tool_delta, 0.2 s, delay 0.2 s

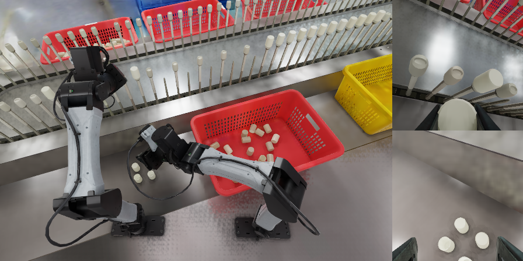R -196 671 338, -77 55 33, 51 21 84, 65. L -276 480 510, -9 57 81, 82 -42 39, 27. Camera 874, -2 84 54, 100 2 0

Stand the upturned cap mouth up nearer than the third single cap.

R532505473528520503501 L475494469481488461496
